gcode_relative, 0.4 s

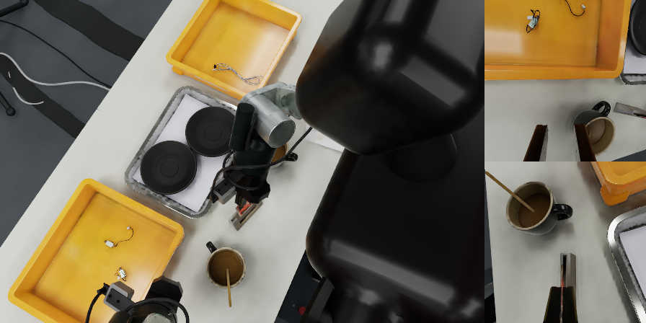R 228 41 110, -6 57 -82, 93 -27 -26, 1. L 277 312 152, 22 -27 -94, 3 -96 28, 25. Camera 143 203 959, 14 -28 -95, -89 -45 0

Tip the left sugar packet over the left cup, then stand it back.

T1 G91 G1 X12.1 Y14.2 Z40.3 A10.1 B12.8 C-7.3 S0.0
T2 G91 G1 X-20.3 Y-41.9 Z1.0 A-24.9 B-7.5 C6.4 S23.8
